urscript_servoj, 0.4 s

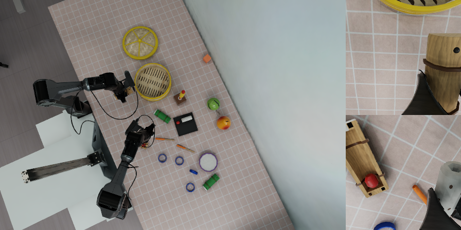R joints 47 111 -85 -10 58 -64, 305 -6 94, 23 5 -97, 87 44 22, 24. L joints -9 85 -62 0 69 -9, 266 256 129, 2 -1 -100, 1 -100 1, 38. Camera 407 -88 1199, 5 11 -99, 91 -42 0
servoj([0.8184, 1.9401, -1.4846, -0.1696, 1.0161, -1.1182]) # right
rq_move(193) # right
servoj([-0.1551, 1.4825, -1.0749, -0.0031, 1.2070, -0.1637]) # left
rq_move(159) # left

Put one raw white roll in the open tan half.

servoj([0.9973, 1.9411, -1.3940, -0.2139, 1.1701, -1.2378]) # right
rq_move(199) # right
rq_move(175) # left
